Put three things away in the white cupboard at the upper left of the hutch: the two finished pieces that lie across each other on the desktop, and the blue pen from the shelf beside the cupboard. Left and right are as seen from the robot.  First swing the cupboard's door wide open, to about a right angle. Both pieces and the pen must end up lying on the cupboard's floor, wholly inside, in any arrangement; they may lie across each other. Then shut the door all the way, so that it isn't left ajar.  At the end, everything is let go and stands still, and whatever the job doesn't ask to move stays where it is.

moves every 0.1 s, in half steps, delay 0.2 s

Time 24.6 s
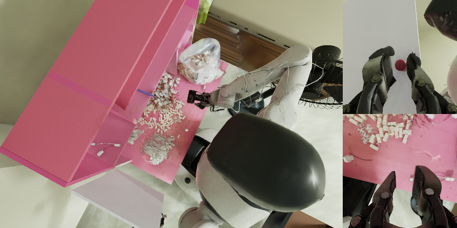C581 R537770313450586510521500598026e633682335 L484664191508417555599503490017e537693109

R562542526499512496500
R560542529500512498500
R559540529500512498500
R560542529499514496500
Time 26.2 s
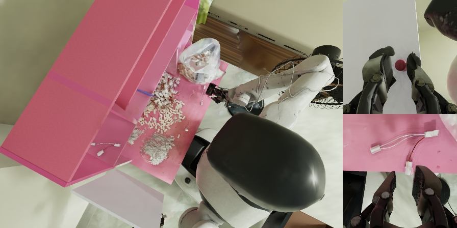C581 R566791328454586521541500591026e649679324 L484664191508417555599503490017e537693109

R512506505
R512508505
R512506505
R509504502
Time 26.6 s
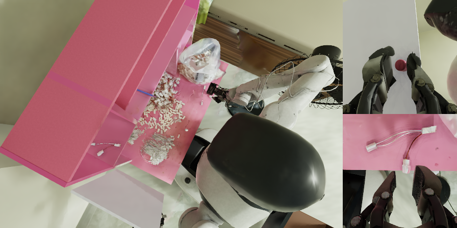C581 R567792329454586521542500591026e650679323 L484664191508417555599503490017e537693109

R504502501
R504502501
R504502501
R504502501
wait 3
R500514502
R499528504500502500500
R497542503
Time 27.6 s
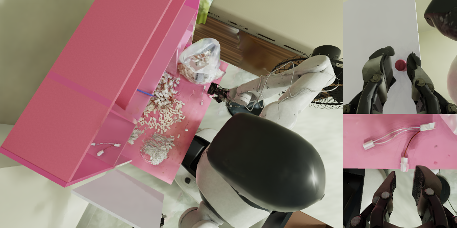C581 R569793329455587521543500590026e649680324 L484664191508417555599503490017e537693109

R494550501
R496544499
R498534499
R500522498
